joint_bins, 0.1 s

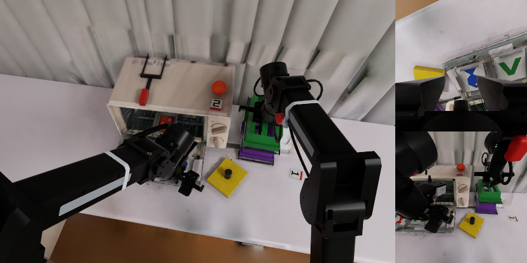R joints 12 133 116 -52 6 16, 526 -143 137, 35 -3 -94, 7 100 -1, 16. L joints -30 95 58 -35 -3 -4, 310 89 125, 25 -12 -96, 39 92 -1, 50. Camera 47 -2 793, 53 8 -84, 14 -99 0

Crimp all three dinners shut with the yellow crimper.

128 128 128 128 128 128 0 122 136 133 131 128 127 153
